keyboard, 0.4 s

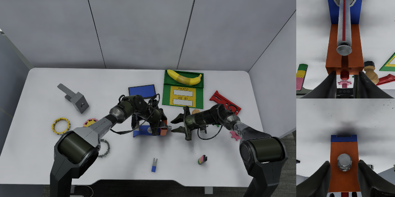R 129 883 318, -71 71 2, -2 1 -100, 33. L 84 844 324, 58 82 0, 2 -1 100, 27. Camera 952, 2 89 46, 100 -2 0

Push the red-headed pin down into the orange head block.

R> d57 r28 s36 e2 l4 z8 L> a20 r28 w1 i1
